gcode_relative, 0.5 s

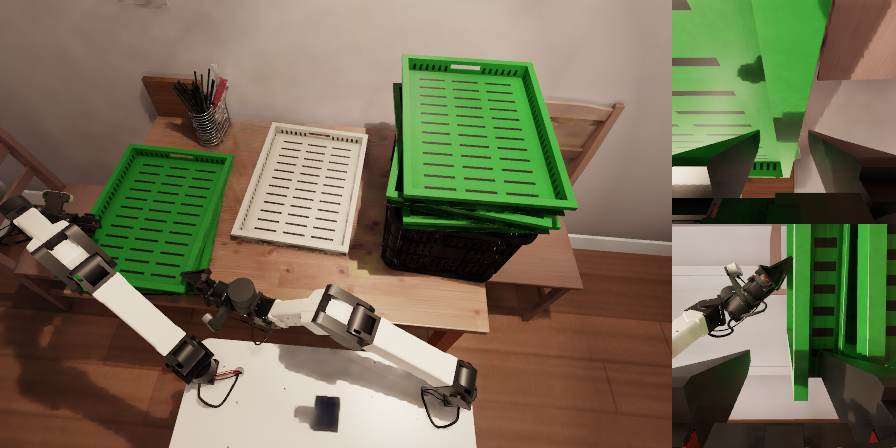R 205 383 94, 29 96 0, 0 0 -100, 53. L 363 718 80, 64 -4 -77, 5 100 -1, 44. Camera -177 -16 1004, 54 3 -84, 8 -100 2

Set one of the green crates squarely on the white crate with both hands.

T1 G91 G1 X0.5 Y-0.5 Z-2.1 A0.2 B-0.2 C0.0 S0.0
T2 G91 G1 X0.5 Y-0.4 Z-0.5 A0.1 B-0.1 C0.0 S0.0
